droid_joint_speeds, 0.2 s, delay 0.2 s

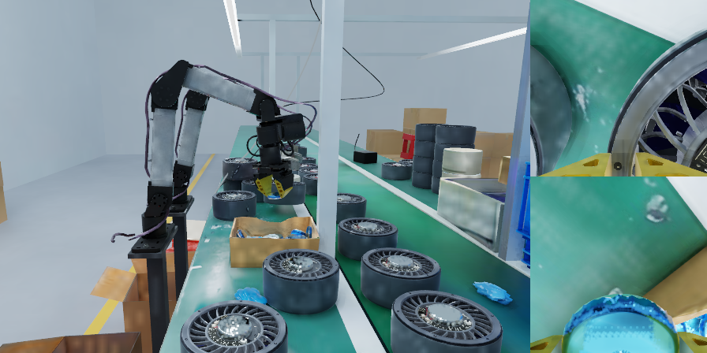R joints 9 96 75 -62 0 -40, 324 -118 124, 13 2 -99, 75 -66 8, 45. L joints 0 103 79 -59 -8 -23, 355 195 104, 11 14 -98, 40 -91 -9, 10. Camera 255 -1132 369, 4 98 -19, 100 -4 0

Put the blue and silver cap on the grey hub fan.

[-0.02, 0.05, 0.11, -0.11, -0.03, 0.21, 0.58, -0.06, 0.04, -0.26, 0.33, -0.01, 0.01, 1.00]
